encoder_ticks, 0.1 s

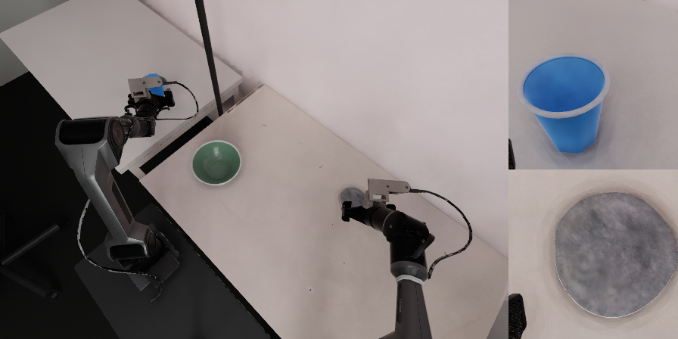R joints 22 130 -107 8 47 -21, 499 -65 57, 35 29 -89, 63 -77 0, 94. L joints 49 120 -57 1 -34 -2, 345 699 74, 60 69 -40, 76 -65 1, 94. Camera 142 19 751, 31 30 -90, 69 -72 0
2294,3525,830,2135,2583,1808,94,2608,3415,1403,2056,1657,2025,94

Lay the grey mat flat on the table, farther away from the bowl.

2270,3562,829,2191,2563,1695,94,2628,3460,1331,2051,1695,2033,89
